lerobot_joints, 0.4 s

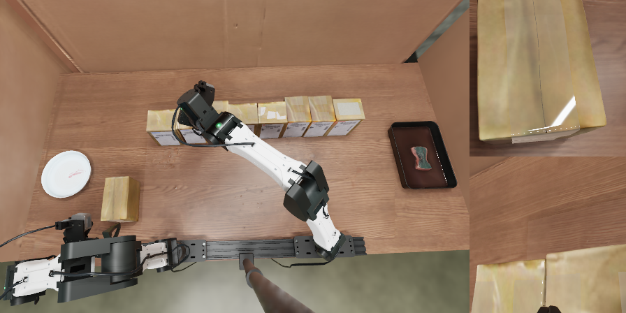R joints 48 126 118 -33 8 56, 434 188 218, 64 45 -63, 2 -82 -57, 0. L joints 98 91 60 -82 41 108, 83 452 142, 70 -18 -69, -10 -98 16, 93. Camera 34 43 908, 32 0 -95, -3 -100 -1
{"right_j1.pos": 48.1, "right_j2.pos": 126.3, "right_j3.pos": 117.9, "right_j4.pos": -33.2, "right_j5.pos": 7.9, "right_j6.pos": 55.7, "right_grip.pos": 0, "left_j1.pos": 97.6, "left_j2.pos": 90.6, "left_j3.pos": 60.4, "left_j4.pos": -82.3, "left_j5.pos": 40.8, "left_j6.pos": 108.4, "left_grip.pos": 99}

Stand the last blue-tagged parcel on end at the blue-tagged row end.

{"right_j1.pos": 48.1, "right_j2.pos": 126.4, "right_j3.pos": 118.2, "right_j4.pos": -33.7, "right_j5.pos": 7.9, "right_j6.pos": 55.6, "right_grip.pos": 0, "left_j1.pos": 96.3, "left_j2.pos": 91.0, "left_j3.pos": 59.4, "left_j4.pos": -80.1, "left_j5.pos": 41.3, "left_j6.pos": 106.6, "left_grip.pos": 100}
